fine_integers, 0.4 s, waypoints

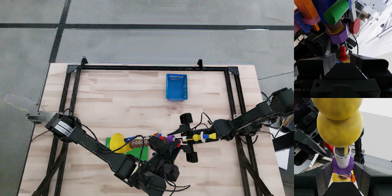R -110 -65 249, -18 97 16, 96 14 23, 36. L -138 -82 287, 66 -73 -16, 49 27 83, 27. Camera -296 25 1045, 42 0 -91, 1 -100 0
-10956,-6488,24938,-8416,-13029,-13247,3612,-13758,-8219,28715,13721,10532,1147,2724

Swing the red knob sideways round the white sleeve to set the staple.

-10967,-6506,24912,-8424,-13039,-13237,3101,-16263,-5084,29473,14054,10332,1280,2837
